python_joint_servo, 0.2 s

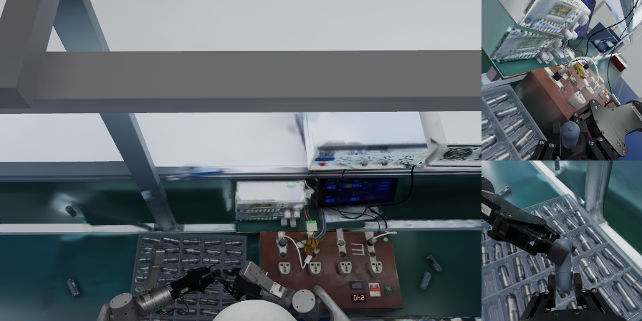R joints -13 26 -32 -120 5 28 28, 289 67 150, 37 83 -43, 91 -42 -3, 21. L joints 30 32 0 -112 -50 29 -44, 301 102 173, 47 -87 -18, -57 -45 69, 21. Camera 47 39 1351, 46 -1 -89, 0 -100 1
right.servo_j([-0.232, 0.458, -0.558, -2.101, 0.080, 0.481, 0.488])
right.gripper.move(0.021)
left.servo_j([0.523, 0.553, 0.002, -1.959, -0.877, 0.506, -0.768])
left.gripper.move(0.021)

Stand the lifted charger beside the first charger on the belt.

right.servo_j([-0.234, 0.459, -0.555, -2.096, 0.083, 0.467, 0.489])
right.gripper.move(0.035)
left.servo_j([0.523, 0.551, 0.002, -1.959, -0.876, 0.506, -0.767])
left.gripper.move(0.009)
